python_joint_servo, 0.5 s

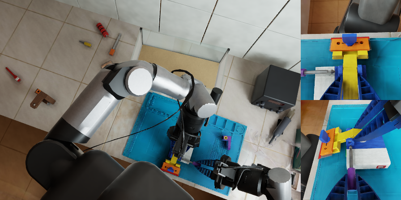R joints -67 -68 97 -85 -161 56 145, 265 -117 37, -29 79 -54, 94 34 -1, 12. L joints -99 27 -111 -71 148 66 -149, 250 -21 44, -57 -19 -80, -33 94 1, 21. Camera 127 12 1055, 21 17 -96, 64 -77 0
right.servo_j([-1.172, -1.187, 1.699, -1.492, -2.809, 0.974, 2.523])
right.gripper.move(0.012)
left.servo_j([-1.733, 0.463, -1.930, -1.238, 2.578, 1.159, -2.601])
left.gripper.move(0.021)

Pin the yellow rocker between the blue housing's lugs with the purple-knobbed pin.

right.servo_j([-1.189, -1.191, 1.717, -1.525, -2.810, 0.944, 2.530])
right.gripper.move(0.000)
left.gripper.move(0.000)
